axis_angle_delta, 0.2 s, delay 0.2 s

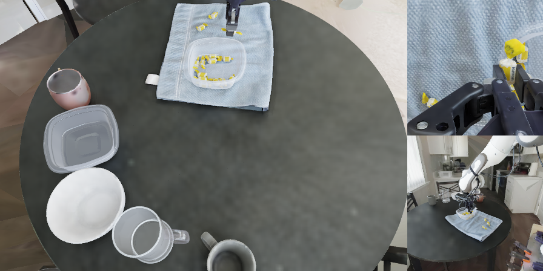R 603 -26 99, -3 -2 -100, 100 -8 -3, 15. Camera 1219 -107 655, -45 0 -89, 1 100 0

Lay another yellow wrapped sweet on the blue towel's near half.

position: -8.1 4.4 -4.4; rotation: 0.06 -0.08 1.00 17.8; gripper: 0.0
